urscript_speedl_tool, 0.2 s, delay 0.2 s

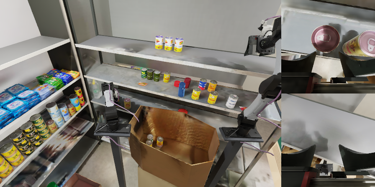R 683 363 891, 5 55 84, 100 0 -6, 87. L -257 1046 1234, 22 51 83, 97 -3 -24, 87. Camera 779, 0 60 80, 100 0 0

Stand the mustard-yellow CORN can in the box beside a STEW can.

speedl(in_tool([0.000, 0.000, 0.000, 0.00, 0.00, 0.00]), a=5) # right
rq_move(0) # right
speedl(in_tool([0.021, -0.006, 0.041, 0.00, 0.00, 0.00]), a=5) # left
rq_move(1) # left
